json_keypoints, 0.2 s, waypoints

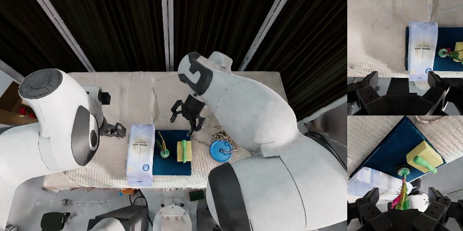R 437 -10 133, -60 40 -69, -64 -76 11, 85. L 339 232 287, 0 0 -100, 7 -100 0, 85. Camera 185 6 879, 38 2 -93, 6 -100 1
{"right": {"points": [509.3, -58.5, 215.8, 470.6, 29.8, 127.1, 403.5, -50.1, 138.9]}, "left": {"points": [339.0, 232.9, 406.6, 342.9, 180.1, 286.9, 335.8, 284.8, 286.4]}}

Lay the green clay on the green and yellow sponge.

{"right": {"points": [507.1, -59.4, 215.3, 469.4, 29.3, 126.6, 401.7, -50.1, 138.1]}, "left": {"points": [339.9, 232.0, 407.2, 343.8, 179.5, 287.2, 335.8, 284.2, 287.1]}}
